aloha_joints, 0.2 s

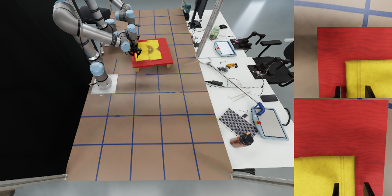R joints 110 -96 130 -125 -89 -258, 320 -113 127, 1 0 -100, -99 -13 -1, 33. L joints -110 -80 -133 -55 89 -118, 291 121 125, 0 0 -100, 99 13 0, 33. Camera 468 -1109 985, -3 50 -87, 100 0 -3
[-1.926, -1.404, -2.328, -0.964, 1.560, -2.058, 0.38, 1.911, -1.673, 2.263, -2.184, -1.554, -4.498, 0.38]

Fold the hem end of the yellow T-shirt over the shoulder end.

[-1.927, -1.406, -2.336, -0.955, 1.560, -2.059, 0.00, 1.909, -1.670, 2.274, -2.196, -1.554, -4.507, 0.00]
